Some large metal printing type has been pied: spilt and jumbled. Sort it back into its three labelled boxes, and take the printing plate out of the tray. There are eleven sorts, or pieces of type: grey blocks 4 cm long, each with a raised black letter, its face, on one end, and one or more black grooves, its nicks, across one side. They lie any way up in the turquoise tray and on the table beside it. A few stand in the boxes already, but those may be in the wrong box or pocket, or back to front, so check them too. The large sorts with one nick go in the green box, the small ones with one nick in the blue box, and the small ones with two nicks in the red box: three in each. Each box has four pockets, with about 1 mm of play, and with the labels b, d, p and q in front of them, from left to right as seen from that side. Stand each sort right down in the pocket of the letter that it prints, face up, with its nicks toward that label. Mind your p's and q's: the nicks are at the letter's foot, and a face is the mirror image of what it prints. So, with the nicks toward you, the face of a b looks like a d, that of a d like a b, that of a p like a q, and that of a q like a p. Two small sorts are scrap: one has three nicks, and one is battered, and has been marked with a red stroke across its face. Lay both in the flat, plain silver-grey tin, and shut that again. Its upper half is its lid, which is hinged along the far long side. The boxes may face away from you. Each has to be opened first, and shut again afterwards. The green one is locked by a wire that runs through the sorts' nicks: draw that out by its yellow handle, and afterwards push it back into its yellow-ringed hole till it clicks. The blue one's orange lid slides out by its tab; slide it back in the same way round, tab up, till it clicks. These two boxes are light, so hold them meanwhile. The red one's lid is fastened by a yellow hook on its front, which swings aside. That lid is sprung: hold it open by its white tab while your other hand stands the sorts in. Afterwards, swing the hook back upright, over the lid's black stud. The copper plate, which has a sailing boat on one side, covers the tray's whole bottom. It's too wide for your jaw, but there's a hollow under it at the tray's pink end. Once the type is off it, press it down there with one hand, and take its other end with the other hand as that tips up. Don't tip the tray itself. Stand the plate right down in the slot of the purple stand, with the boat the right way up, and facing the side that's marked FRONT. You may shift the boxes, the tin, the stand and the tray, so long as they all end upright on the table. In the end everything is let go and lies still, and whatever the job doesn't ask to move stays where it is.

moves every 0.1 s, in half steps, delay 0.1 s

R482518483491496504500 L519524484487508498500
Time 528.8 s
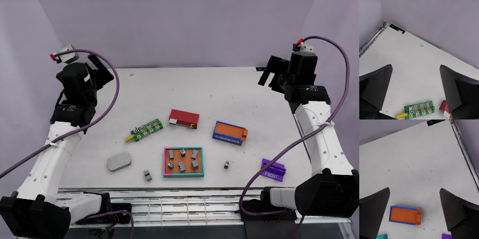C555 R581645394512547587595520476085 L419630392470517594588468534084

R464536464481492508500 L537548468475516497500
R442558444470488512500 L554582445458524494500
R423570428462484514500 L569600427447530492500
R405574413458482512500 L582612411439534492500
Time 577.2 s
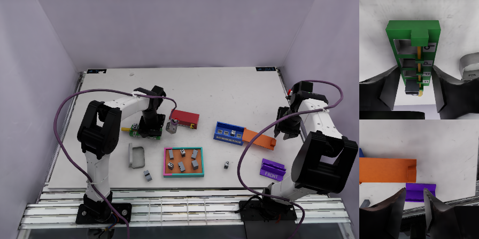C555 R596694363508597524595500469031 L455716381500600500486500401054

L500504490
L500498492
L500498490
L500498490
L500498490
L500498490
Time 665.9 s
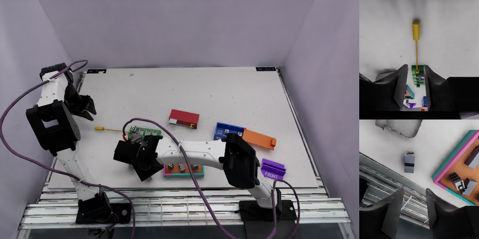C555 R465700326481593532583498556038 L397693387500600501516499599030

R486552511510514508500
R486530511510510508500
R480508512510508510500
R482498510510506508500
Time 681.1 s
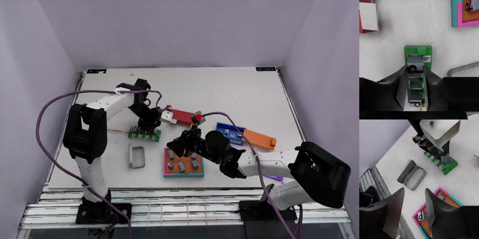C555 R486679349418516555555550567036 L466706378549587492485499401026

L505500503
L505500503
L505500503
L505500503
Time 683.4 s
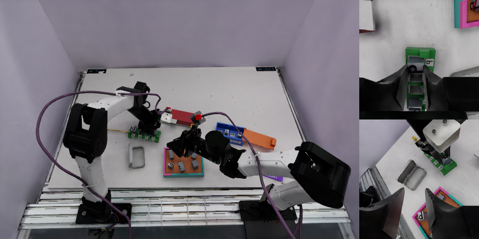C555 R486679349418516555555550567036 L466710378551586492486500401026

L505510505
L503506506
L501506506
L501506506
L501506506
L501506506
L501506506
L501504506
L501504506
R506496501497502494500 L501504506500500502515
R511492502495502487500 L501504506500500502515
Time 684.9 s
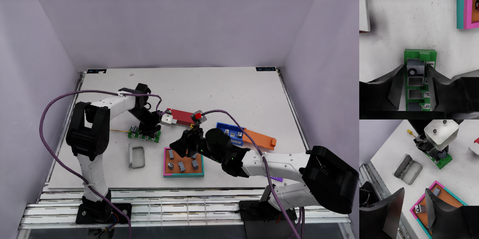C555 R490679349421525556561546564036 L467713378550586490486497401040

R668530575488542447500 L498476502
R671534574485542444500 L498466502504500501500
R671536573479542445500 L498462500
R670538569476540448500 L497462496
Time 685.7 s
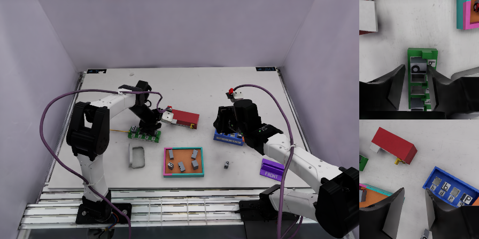C555 R535683374466557575594521527036 L467710379549586490486497401040

R544510508487506488500 L502416477484456522500
R526504499492502491500 L520410468480432532500
R518502497495502495500 L567432438474404546500
R514498497 L602456415470380555500
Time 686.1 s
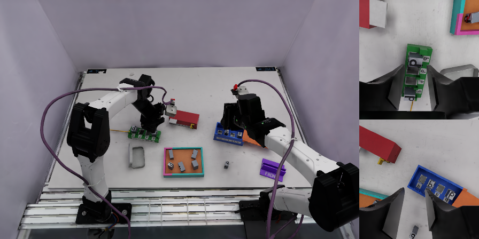C555 R541685376472563573596517522036 L470701377542590493504490401040

R514496499 L621474401477358551500
R513494502 L627478402489342547500
R511494502 L635488410503340534500
R509494502 L648496412512340522500
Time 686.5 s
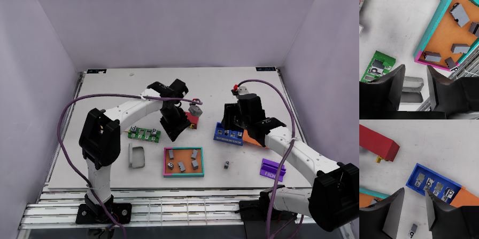C555 R542685376473564572596516522036 L489696363524597500552487415040

R504498501 L629520422517364515500
L608540426518390509500
L562550461515422505500
L518554500511448504500
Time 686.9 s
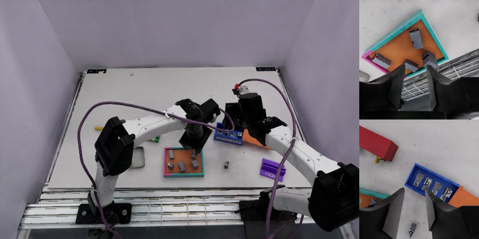C555 R543684376474564572597516521036 L510698346513598513587495450040

L485542527509464504500
L481532528507478507500
L484520522507488505500
L487514517507492505500
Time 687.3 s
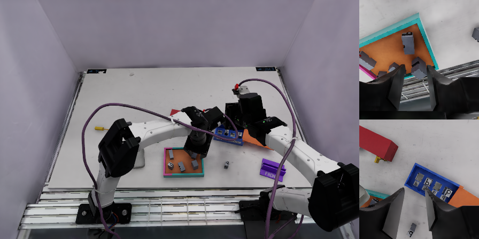C555 R543684376474564572597516521036 L511702346510598517594496465040

L485514515505494505500
L484516513503494506500
L484514511503496506500
L488508511
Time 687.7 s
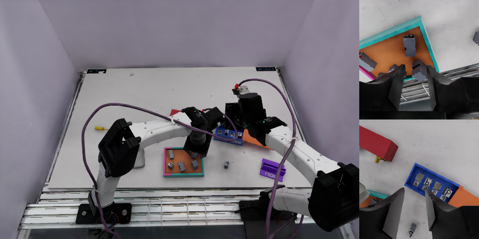C555 R543684376474564572597516521036 L511703347509598518594497467040

L493506505
hold
hold
hold
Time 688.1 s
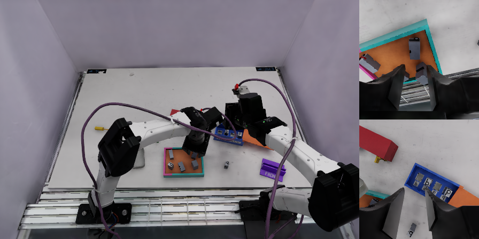C555 R543684376474564572597516521036 L510704348508598520595499468040

hold
L502506502
L505514503502500500500
L503522504
L499526504
L499524504500500500500
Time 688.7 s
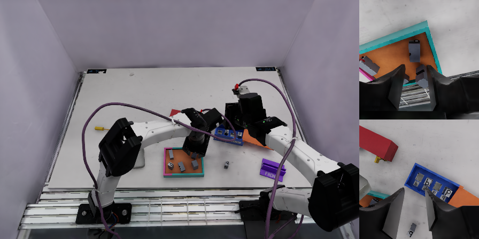C555 R543684376474564572597516521036 L509706349507598520595500468040

L501520504
L503518504
L500516502
L500514502
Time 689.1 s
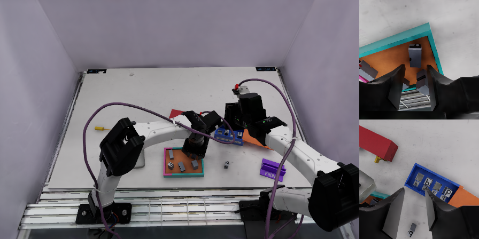C555 R543684376474564572597516521036 L509709348507598520595500468040

L500514502500500500500
L500510502
L500506502
hold
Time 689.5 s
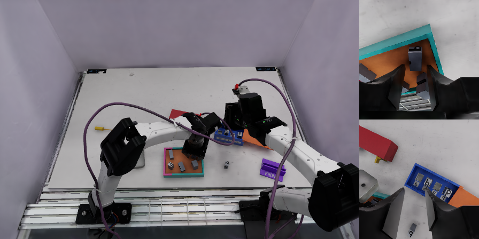C555 R543684376474564572596516521036 L509711348506598520595500468040

hold
hold
L500498502500500500460
L498500502500500500460
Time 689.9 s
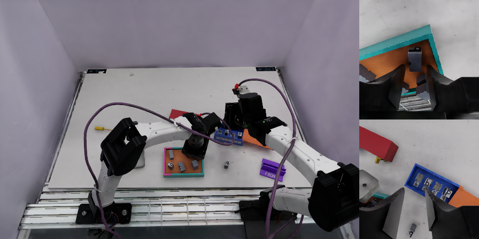C555 R543684376474564572596516521036 L509712348506598520595500468033

L498500500500500500473
L500498500500500500482
L500498500500500500482
L500500500500502500482
L495500497498502502490
L491500494497502505490
R501506494498500500500 L498478502502506500490
R502510489494500499500 L508456511506512497490
R499504476484502503500 L526418538523528483490
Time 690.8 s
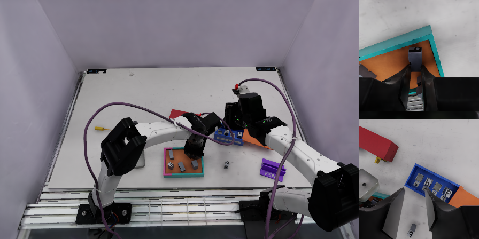C555 R543684376474564572596516521036 L509712349506598520595500468018

R497498462475502507500 L545382565543544469490
R486488460449512518500 L556350591570560454490
R476486460426520529500 L564322610593568443490
R467492468401534536500 L554324608606568447490
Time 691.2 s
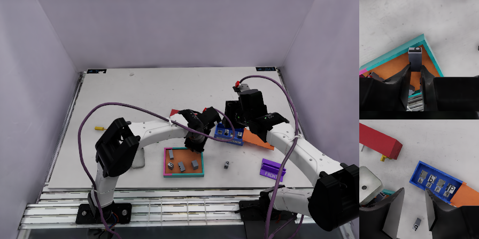C555 R541680375472568567596522518036 L512703355520593531588497452018

R466510462383544537500 L549336607611562452490
R466520450370552536500 L540378590597548465490
R464514442366558534500 L533410573584536473490
R465506444367564530500 L528440552561524480490
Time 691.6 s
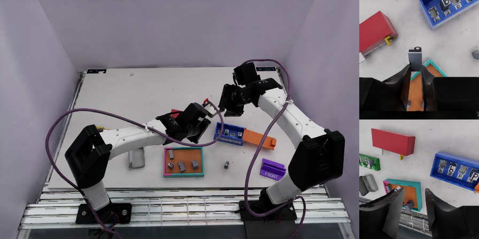C555 R534675380467585540590541487036 L514690366546570555571508430018

R465500448370566525500 L525460534542516484490
R468504459385562518500 L523450524529510482490
R470508469401556513500 L524442520523506483490
R473516454424538507500 L520444517517504484490
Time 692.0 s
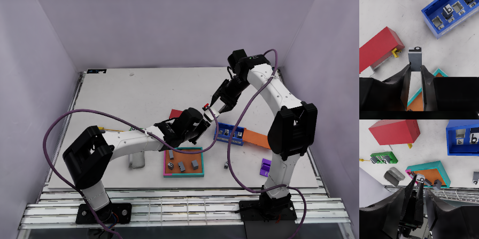C555 R528675383461592507575536445036 L515692370552561561566517427018

R476520441442524503500 L517448513515504485490
R486516438457514500500 L516450511514504487490
R494512446465508501500 L514452509512504487490
R496512450471504499500 L514454508510502488490
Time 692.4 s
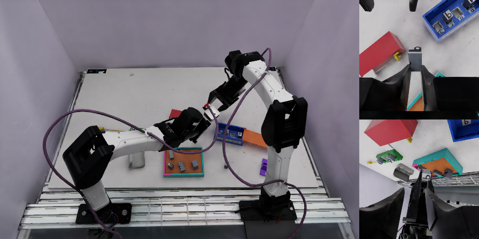C555 R525676382459591496566527430036 L516690371553558562566518427018

R499512451473502499500 L511460504508502490490
R499514453473500497500 L509470502507502493490
R499514453475500497500 L506484501
R500510457477500498500 L504496499
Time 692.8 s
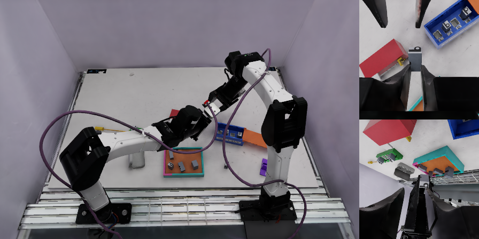C555 R525677381458591494565525428036 L517685372556552564566518427019

R500510467481500498500 L502504498
R500504480489500498500 L502506498
R500500492 L502506498
L502506498
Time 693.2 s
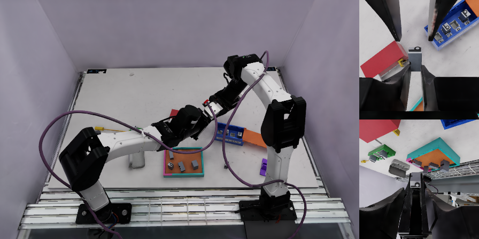C555 R525678376459590486565518427036 L517685372556552564566519427019

L502506498
L502504498
R501502504 L502504498
L500504498
R501502504 L500504500
L500504500
L500504500
L500504500
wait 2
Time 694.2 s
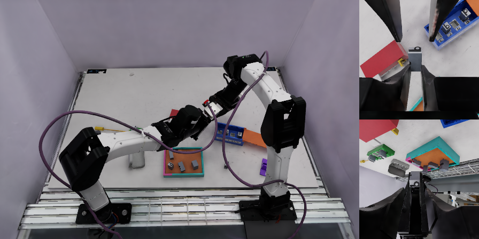C555 R525678376459590485565518426036 L517685372556552564566519427019

hold
R494506503502502500500
R486512503504502501500
R479518498
R474520493
R476512492506500501500
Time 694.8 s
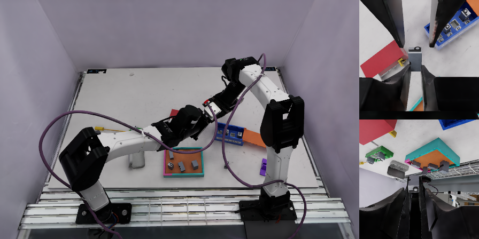C555 R523681375459590483565516426036 L517685372556552564566519427019

R480504494507500503500
R488490500509500502500
R494482503509502502500
R497478505509502502500
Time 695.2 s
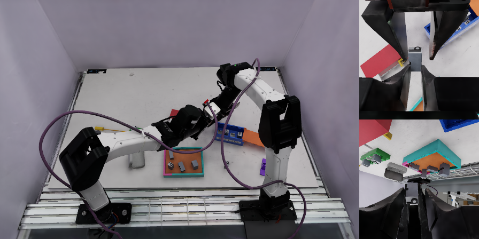C555 R521685373460590482566514426036 L517685372556552564566519427019

R498478502509502502500
R498478502509500502500
R498478502509500502500
R498480502509500502500
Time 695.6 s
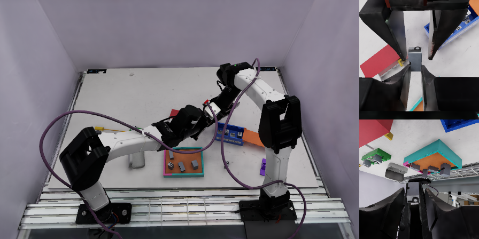C555 R521685374460590482566515426036 L517685372556552564566519427019

R498482502507500503500
R498490502504500501464
R500498500502500500464
R500504500500500500476
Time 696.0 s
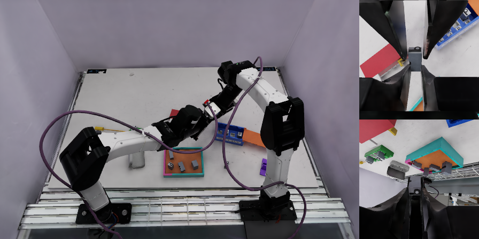C555 R521682374459590486565518426022 L517685372556552564566519427019

R500504502500500500483
R500504502500500500483
R500504502500500500483
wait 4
L500498498500500498517
L500498500500500498517
L500498500500500498516
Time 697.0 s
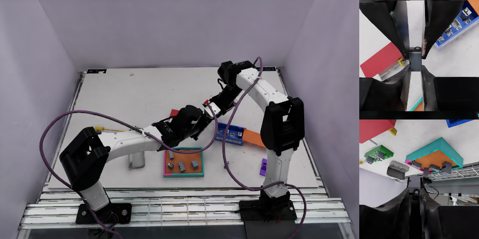C555 R521682374459590486565518427019 L517685372556553564566519427026

hold
R501500496
R501500496
R501500496
R504500489496498499490 L498500500
R505500485496496499490 L498500498500498500500
R522492500506484499490 L489496484498500502500
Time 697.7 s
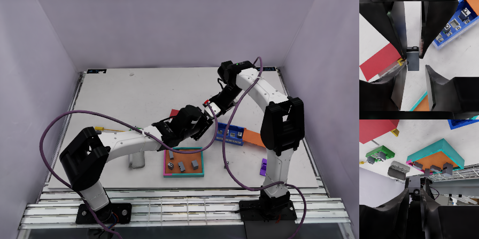C555 R520682374459590487565519427019 L517685372556552564566519427034

R540484515515474501490 L481492467
R552488516535442503490 L467474458
R561496519552416506490 L450458453
R569518517564390506490 L455454458
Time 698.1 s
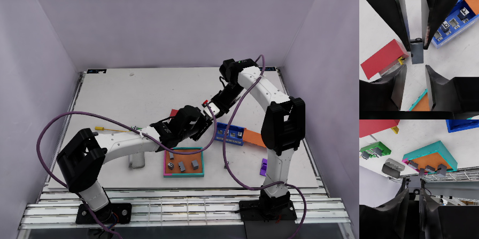C555 R524681374459591488575525438019 L516683370557552564566518427034

R571526519572374504490 L465462468498498502500
R575530520578364501490 L475492476495498505500
R578530523582358500490 L482512481493498507500
R580522525585356498490 L485516485493498507500
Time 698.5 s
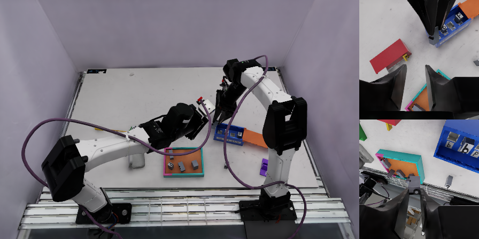C555 R532686374462592491593537494019 L512675367558549565566518427034

R579514531587354497490 L487512486495498505500
R576510536589356495490 L489510488497498505500
R574512543588358491490 L489508488
R566526536577374489490 L492504491
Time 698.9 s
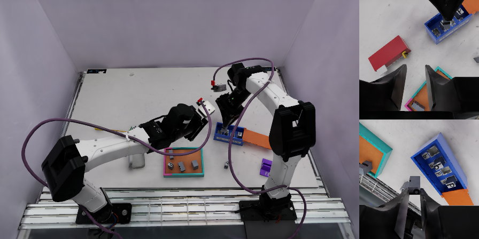C555 R542690374465594499573528562019 L512676366557552564566518427034

R559536533567392489490 L491504496
R542552528547424491490 L494504499
R530562527531450494490 L496506501
R516552528522472498490 L498504500
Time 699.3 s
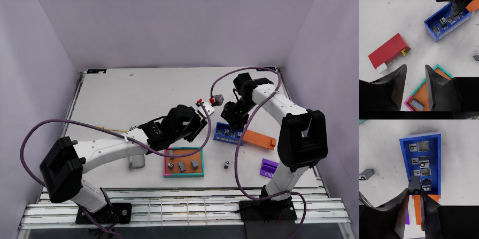C555 R550697373467594504535508593019 L511676365557552564566518427034

R511540524516484499490
R507520527515492501490
R507508525513496502490
R507504523510496500490
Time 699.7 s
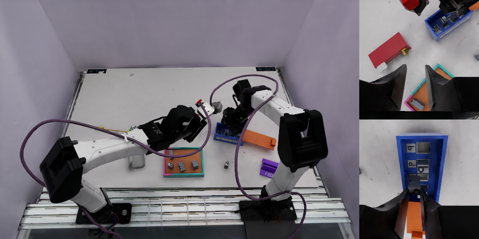C555 R551703373467594506527504596019 L511676365556552564566518427034

R508502519508498500490
R507502515506498501490
R509502513
R506502511
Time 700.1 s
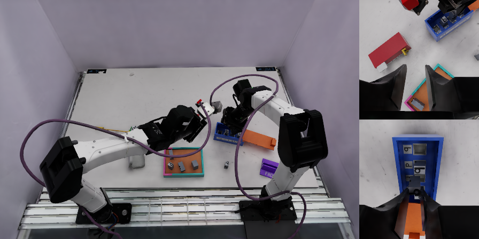C555 R551704374467594508526501596019 L511676365556552564566518427034

R503500507
R501500504
hold
hold
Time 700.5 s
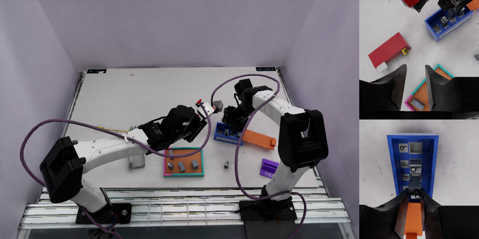C555 R552704376467594509526500597019 L511676365556552564566518427034

hold
R500506500
R502512502
R504516501
R502514500
R500512498
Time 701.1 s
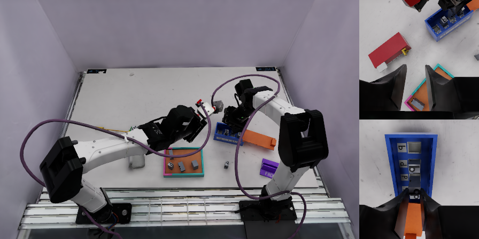C555 R552704376467594510526499597019 L511676365556552564566518427034

R498508498
R498508498
R499508496
R499508496
R499508496
R500508498
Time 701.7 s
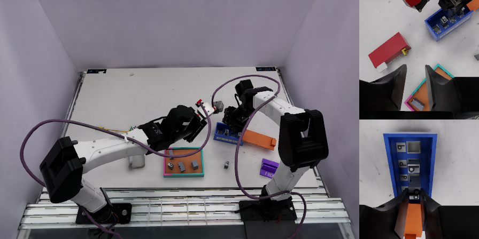C555 R553705376467594510526499597019 L511676365556552564566518427034

R498504498
hold
hold
hold
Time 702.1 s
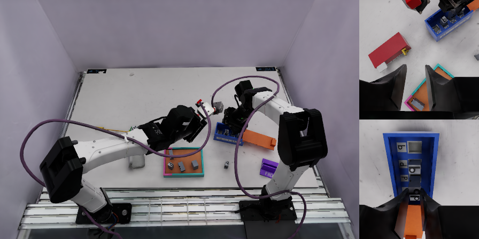C555 R553706376467594509526500597019 L511676365556552564566518427034

R498500500
R498502500501498504490
R500506498
R499508496
R501510496
R501508496
R501508494
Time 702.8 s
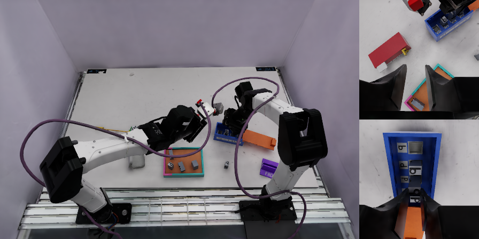C555 R553707376466594509525500597019 L511676365556552564566518427034

R500508492
R501508494
R501508496
R498508498
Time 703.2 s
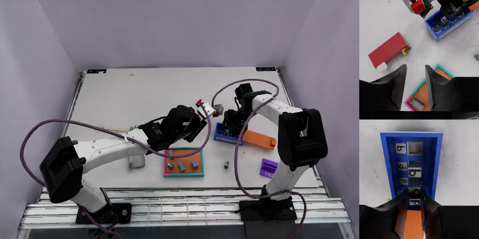C555 R553709375466594510525499597019 L511676365556552564566518427034

R496508503
R496506503
R497504505
R496500503
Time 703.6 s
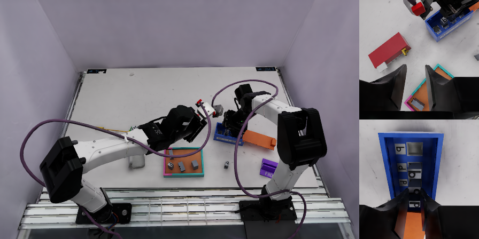C555 R553710375466594509525500597019 L511676365556552564566518427034

R496498503
R496498503
R496498503
R496498503
R496498503
R496498503
R496498503
R496498503
R496498503
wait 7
R498498502500500500514 L491494496495498505500
R498498502500500500509 L484488491491498508500
R500500500500500500509 L447492478484492513500
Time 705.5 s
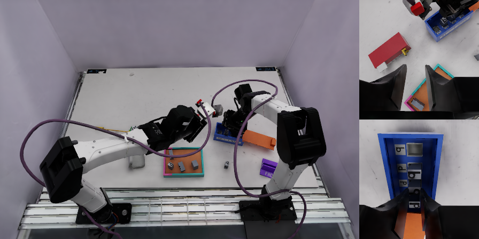C555 R552710376465593508525501597024 L510677365556553564566518427034

R504498497 L416490467479486516500
R506490497 L379486444471480518500
R506480497 L359480426469476516500
R507476497 L339488415463474517500
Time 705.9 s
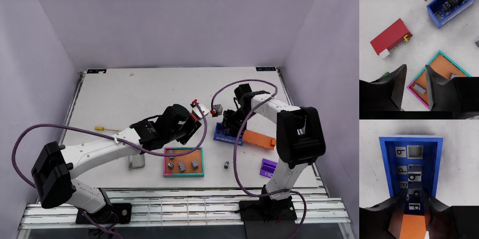C555 R552710376464593508525501597028 L502674360551561561567517428034

R507472495 L329502409459472520500
R507468493 L325518406453472521500
R508464490 L326528402450472524500
R508460488497502496500 L329534399447474523500
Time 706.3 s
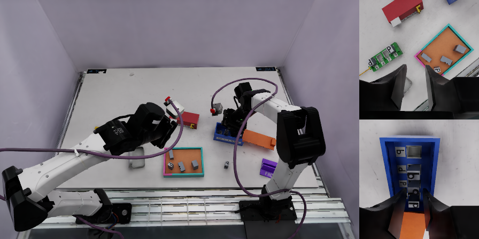C555 R552708376464593508525501597028 L480666350542568560575511435034

R509460482497502494500 L331534397447476521500
R512450477495508495500 L348526410452474515500
R513438475493514493500 L364518419458476512500
R487428476488530492500 L402516436465482509500
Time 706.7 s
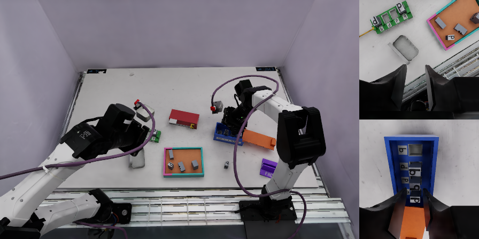C555 R552705376465593506526504596028 L457667340530579553584504446034

R459424476484542489500 L429510451473488507500
R419446459474560483500 L462504463480496504500
R384472439465572476500 L481500473488502502500
R367502426459584469500 L492500479490504502500
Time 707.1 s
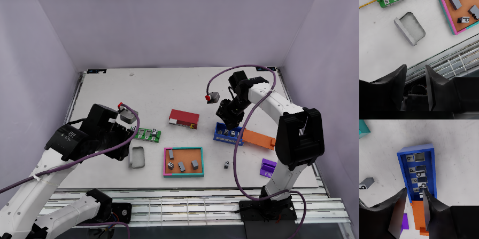C555 R542695375466594507542509590028 L446669335524585547589501454034

R365522425456592464500 L495498483492502502500
R370526430463598458500 L493498485492502502500
R369518436473602456500 L493498487494500503500
R368514442485600456500 L494500489
